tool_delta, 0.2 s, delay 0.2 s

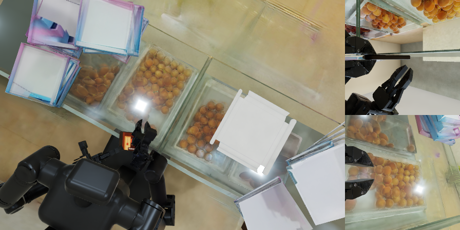R -149 1267 12, -2 76 65, 86 34 -38, 25. L -279 1319 -128, 91 0 41, 0 -100 0, 10. Camera 1325, 0 100 4, 100 0 0

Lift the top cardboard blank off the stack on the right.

R553602489501504559499 L500500500500500500490
